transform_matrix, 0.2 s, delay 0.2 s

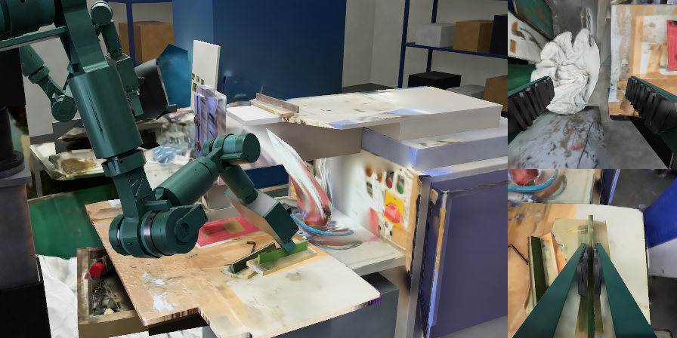R 509 -248 95, 58 9 -81, 16 -99 0, 7. L 359 474 258, 25 2 -97, 2 -100 -2, 80. Camera -12 -1208 651, 39 86 -33, 91 -42 0
right matrix: 0.800 0.155 0.579 0.509 0.127 -0.988 0.090 -0.248 0.586 0.002 -0.810 0.095; gripper: 0.007
left matrix: 0.968 0.021 0.249 0.359 0.017 -1.000 0.020 0.474 0.250 -0.015 -0.968 0.258; gripper: 0.080

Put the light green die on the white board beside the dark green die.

right matrix: 0.806 0.152 0.572 0.503 0.123 -0.988 0.089 -0.245 0.579 -0.002 -0.816 0.067; gripper: 0.000
left matrix: 0.968 0.021 0.249 0.357 0.017 -1.000 0.020 0.474 0.249 -0.016 -0.968 0.257
